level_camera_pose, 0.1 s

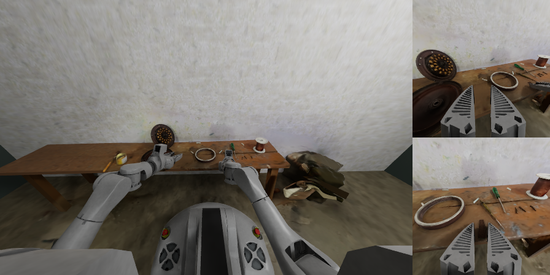R 130 577 624, 6 59 81, 100 1 -8, 38. L -192 470 588, 26 41 88, 96 1 -29, 49. Base. Camera 594, 0 50 86, 100 1 0
R532644406506559581600501492038 L452618397526541588596501471049 B500500500

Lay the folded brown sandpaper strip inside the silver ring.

R533645406506559581600501492012 L452617397526541588596501471050
